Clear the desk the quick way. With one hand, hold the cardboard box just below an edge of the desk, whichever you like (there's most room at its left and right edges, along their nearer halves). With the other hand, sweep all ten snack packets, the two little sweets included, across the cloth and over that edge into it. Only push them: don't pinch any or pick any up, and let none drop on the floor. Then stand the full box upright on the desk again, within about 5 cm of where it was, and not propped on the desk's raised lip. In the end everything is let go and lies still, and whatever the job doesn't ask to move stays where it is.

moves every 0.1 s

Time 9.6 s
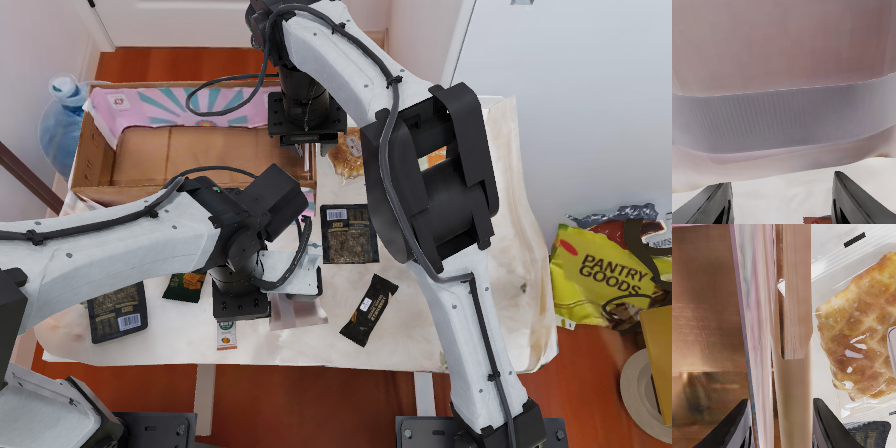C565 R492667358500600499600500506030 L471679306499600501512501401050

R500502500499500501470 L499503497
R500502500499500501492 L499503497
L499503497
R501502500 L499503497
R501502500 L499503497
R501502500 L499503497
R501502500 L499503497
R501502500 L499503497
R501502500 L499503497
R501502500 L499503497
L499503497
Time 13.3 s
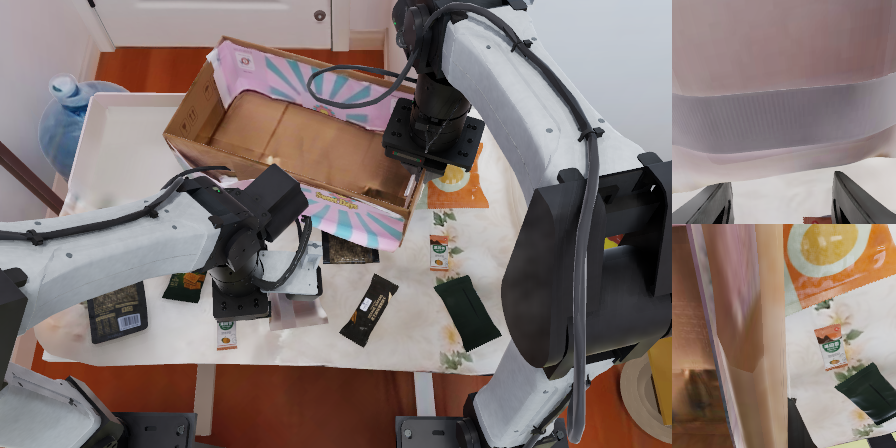C565 R530649336500600498593500464004 L471679306499600501512501401050

R529483479506515505497 L499503497
R528484479506515505497 L499503497
R528485478505515505497 L499503497
R524486480505514504497 L499503497
R524487478505514504497 L499503497
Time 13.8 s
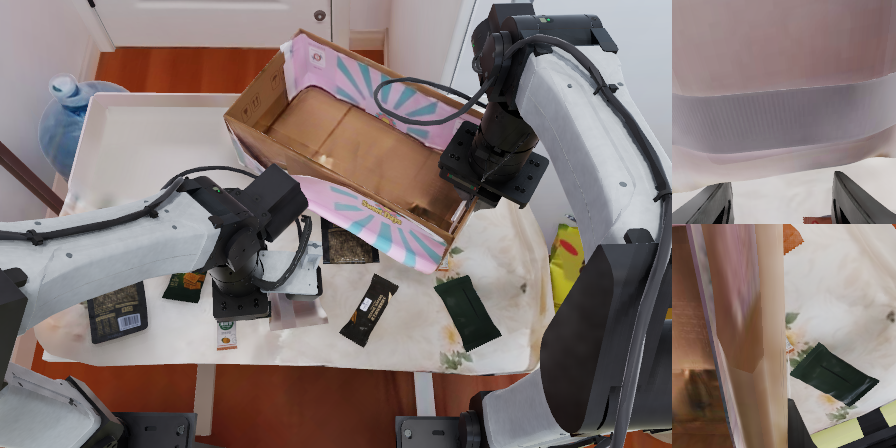C565 R544648325498600498584500446004 L471679306499600501512501401050

R524488476505514504497 L499503497
R524488476505514503497 L499503497
R523488476506515503497 L499503497
R524490474506516502497 L499503497
R522490476505515502497 L499503497
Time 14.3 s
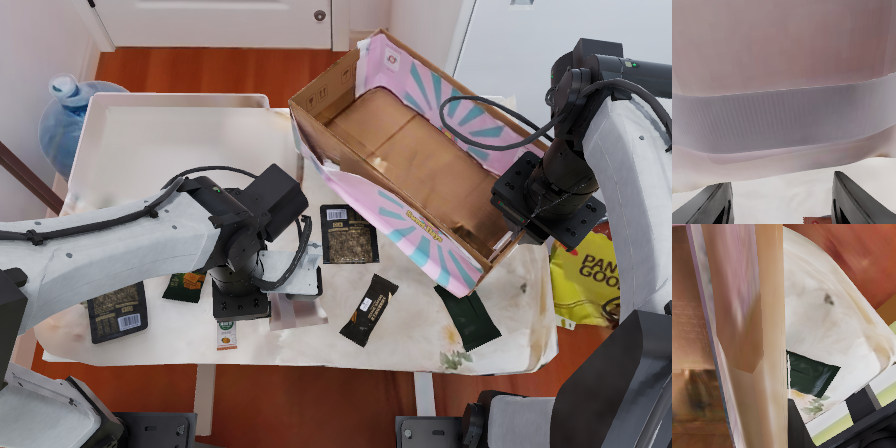C565 R555648315497600499572501431004 L471679306499600501512501401050

R522491476505515502497 L499503497
R523492475505515502497 L499503497
R521493476505514501497 L499503497
R521492475506513501497 L499503497
R522493474505514500497 L499503497
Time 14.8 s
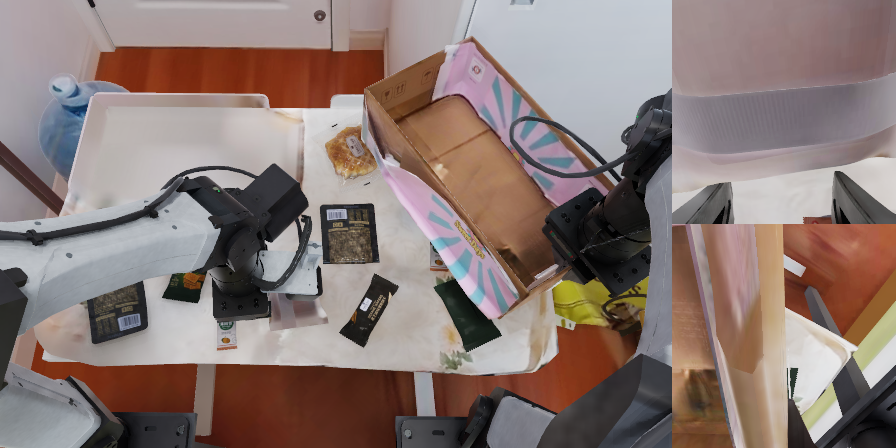C565 R568648303496600500550502414004 L471679306499600501512501401050

R520493476505512500497 L499503497
R521494476505512500497 L499503497
R523495475505513500497 L499503497
R521495477505512499497 L499503497
R522495479505511499497 L499503497
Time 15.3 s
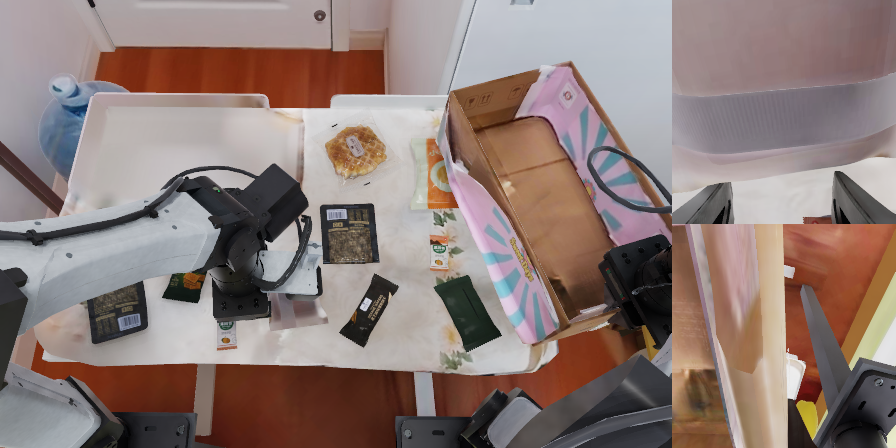C565 R579649291496600501529502404004 L471679306499600501512501401050

R524496478505511499497 L499503497
R525496480505511498497 L499503497
R524497482504511498497 L499503497
R524498483504511499497 L499503497
R523506482504511499497 L499503497
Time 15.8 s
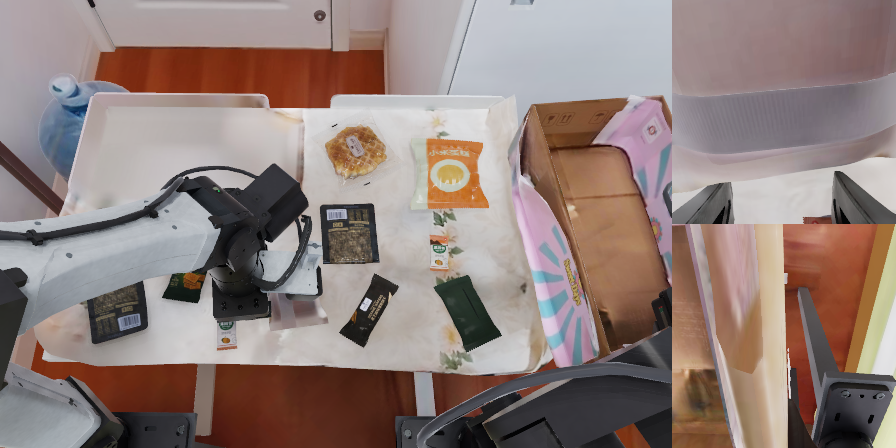C565 R588651280496600502510502400004 L471679306499600501512501401050

R522514483504511497497 L499503497
R513525490504506498497 L499503497
R504533495503502500497 L499503497
R501535499503499500497 L499503497
R500536501503499500497 L499503497
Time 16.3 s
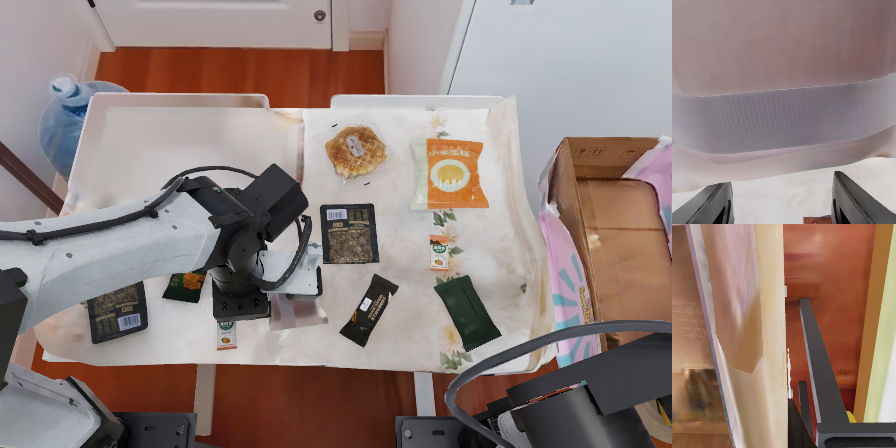C565 R594665274498600503499503400004 L471679306499600501512501401050

R499536503503499500497 L499503497
R498536504503499500497 L499503497
R498536504503499500497 L499503497
R499536504503499500497 L499503497
R498535504503499500497 L499503497
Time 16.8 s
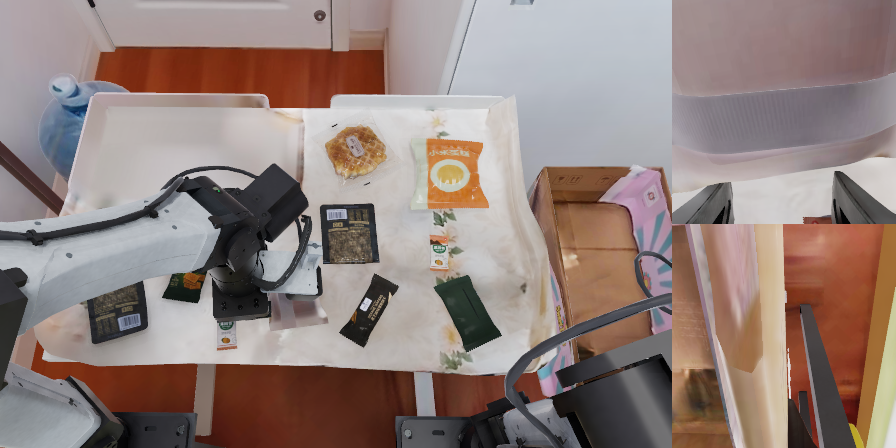C565 R594683274499600503499503400004 L471679306499600501512501401050

R498536504503499500497 L499503497
R499536505503499500497 L499503497
R499536505 L499503497
R498531505 L499503497
R497527506 L499503497
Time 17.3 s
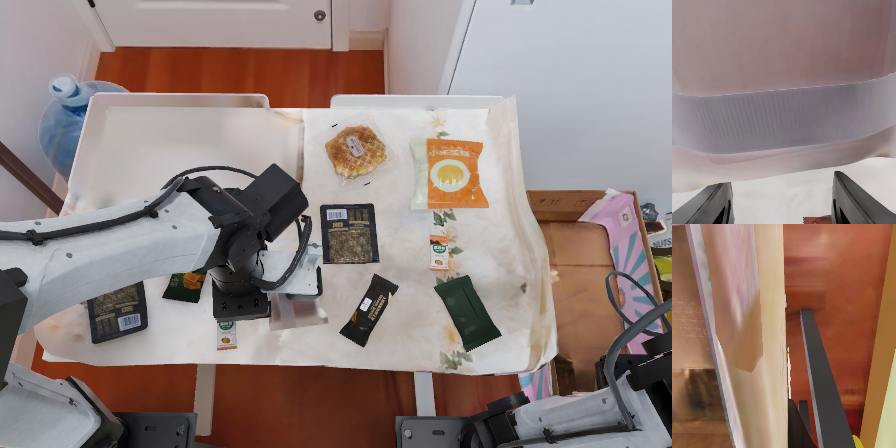C565 R594699274499600503500503400004 L471679306499600501512501401050

R496517507 L499503497
R495509508 L499503497
R494501508503500500497 L500499496
R493498510503500499497 L501496495
R494496510504501499497 L517496496499502501500
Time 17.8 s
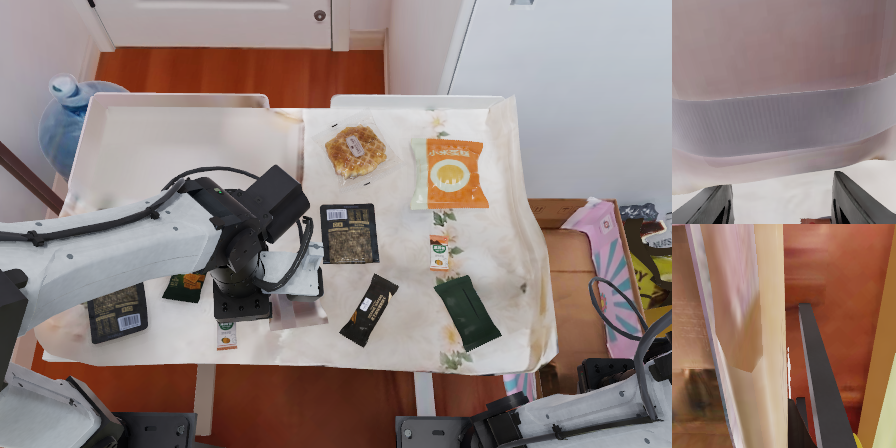C565 R590705273496600502501502400004 L471679306499600501512501401050

R496494510504501498497 L531496499500506500500
R501492510504501497497 L538496503501507499500
R499493510505501496497 L540496505500506499500
R498494509505501496497 L539496504500504499500
R496495509504501496497 L537496505500502498500
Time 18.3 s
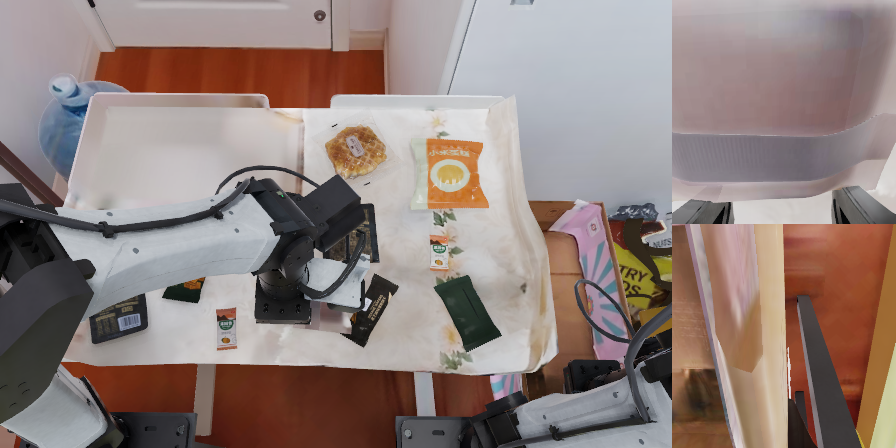C565 R585706273495600502500502400004 L484679305497600500499500400050

R499495510505501496497 L530496503500501498500
R503494510505501496497 L521496503
R505494510505501496497 L518496503
R506494510505501496497 L518496504
R506494510505501496497 L518496504500498498500
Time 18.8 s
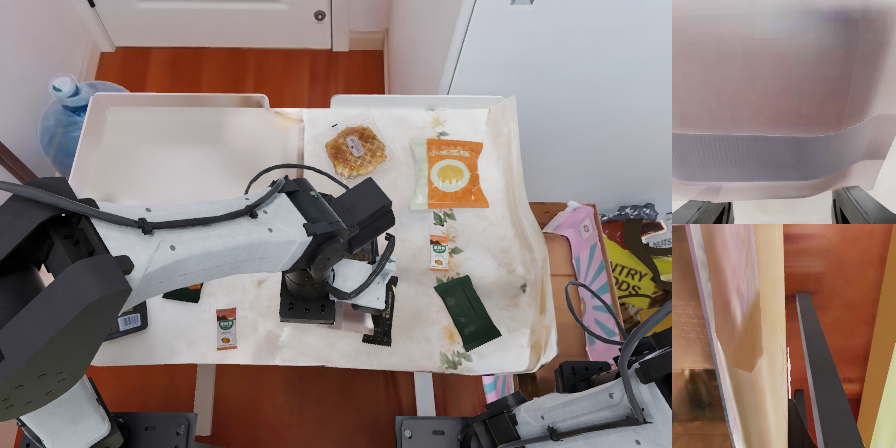C565 R582706273495600502500502400004 L492679305498600500496500400050

R506494510505501496497 L516496504500497498500
R507494511505501496497 L515496503500497498500
R507493511505501496497 L515496503500497498500
R507493511505501496497 L516496503
R507494511505501496497 L514496504
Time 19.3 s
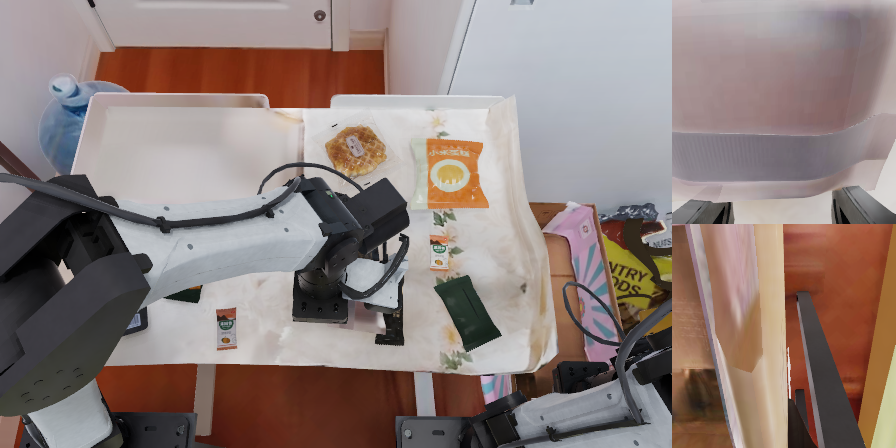C565 R581706272495600502500502400004 L496679305499600500496500400050

R507494511505500496497 L511496503
R508494511505500496497 L508496503
R508494510504500496497 L507496503
R508494511505500496497 L507496503
R508494510505501496497 L507496503
R508493510505501496497 L507496503
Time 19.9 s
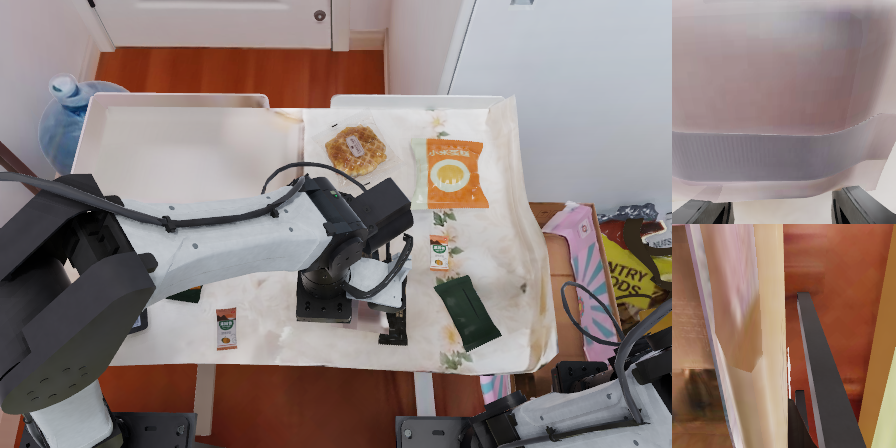C565 R581706273495600502500502400004 L497679305499600500497500400050

R508493510504501497497 L507496503
R509493510504501496497 L505496502
R509493510504501496497 L503496502
R509494510504500497497 L502497501
R509494510504500496497 L501498501
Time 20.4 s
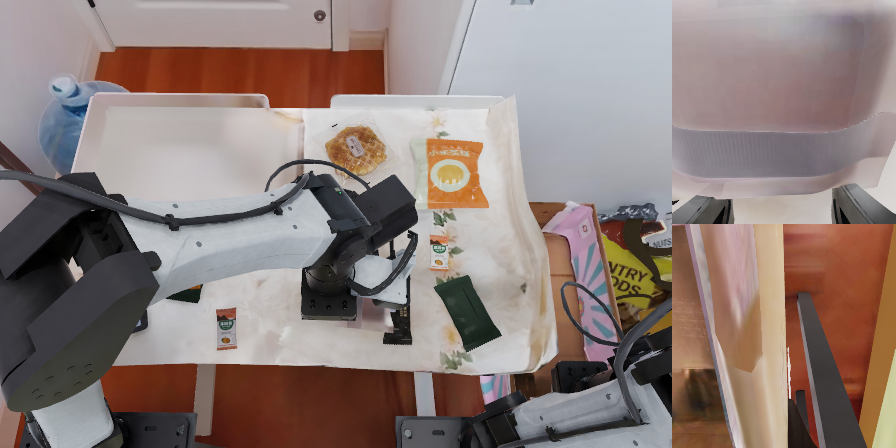C565 R581706273495600502500502400004 L498678306500600500498500400050

R509494510504500496497 L501498501
R509493510504500497497 L501498501
R509493510504500497497 L501498501
R509494510504500496497 L501498501
R510494510505500496497 L501498501
R509493510504501497497
R509494510504500497497
R509494510504500496497
R509493510505500496497
R509493510504500497497 L515500500500500497500
R509494510504500497497 L530500499501499494500
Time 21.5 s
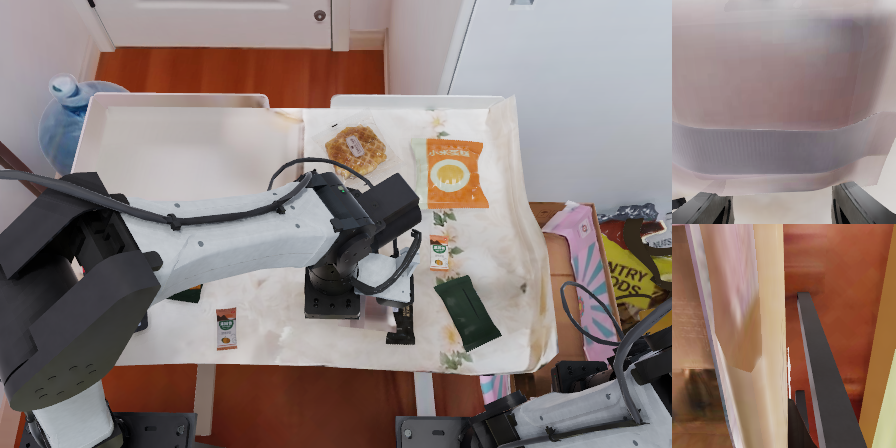C565 R581706273495600502500502400004 L501678306501600501498501400050

R509494510505501496497 L541501498500499491500
R509494510504501496497 L544501498500497490500
R508494510504500497497 L545501500499496489500
R509494510504500497497 L544501500499495489500
R509494510504500497497 L544500501499495488500
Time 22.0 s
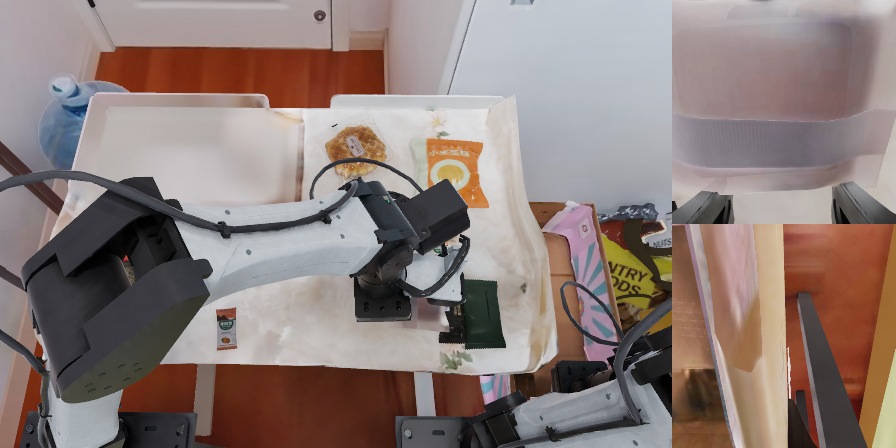C565 R581706273495600502500502400004 L519678306515599502501502400050

R509494510504500496497 L544500501499494489500
R509494510504500496497 L544500502499494489500
R509494510504500497497 L545500503500494488500
R509494510504501497497 L545500504500493488500
R509493510504501496497 L543500504500493489500
